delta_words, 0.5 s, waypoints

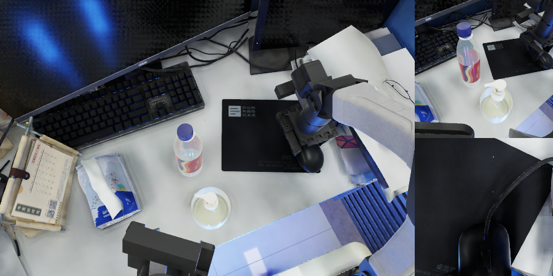R 250 733 279, 2 99 13, 93 -6 35, 61. L -49 565 44, 22 54 81, 96 1 -27, 74. Camera 754, 0 92 39, 100 0 0

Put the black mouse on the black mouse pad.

R left 21 up 29 away 12 cw 3 close 24 L right 0
